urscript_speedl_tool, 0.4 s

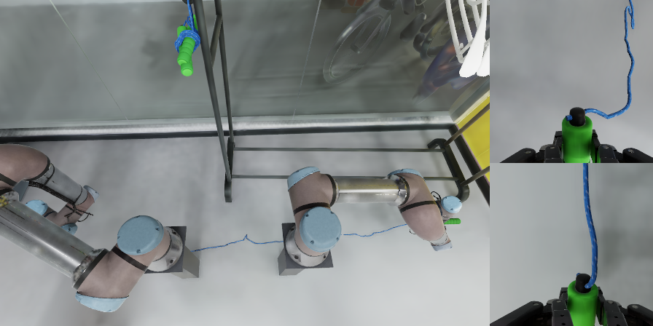R 1041 1402 420, 34 94 1, -3 0 100, 32. L -902 1218 307, -30 95 -8, 28 1 -96, 31. Camera 1506, -1 87 50, 100 1 0

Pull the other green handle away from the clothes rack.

speedl(in_tool([0.000, 0.000, 0.000, 0.00, 0.00, 0.00]), a=5) # right
rq_move(255) # right
speedl(in_tool([-0.008, -0.005, -0.004, 0.00, -0.01, 0.01]), a=5) # left
rq_move(255) # left
